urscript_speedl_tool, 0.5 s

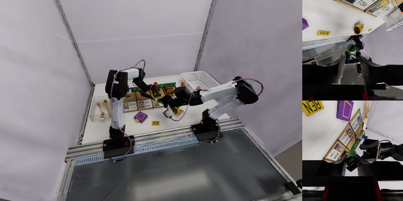R 75 608 650, -81 51 28, -53 -85 0, 32. L 31 591 689, 68 72 -16, 60 -40 69, 50. Camera 756, 0 68 74, 100 0 0

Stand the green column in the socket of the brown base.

speedl(in_tool([-0.001, 0.000, 0.000, -0.01, -0.01, -0.01]), a=5) # right
rq_move(255) # right
speedl(in_tool([0.001, 0.001, 0.000, 0.00, 0.00, 0.00]), a=5) # left
rq_move(111) # left
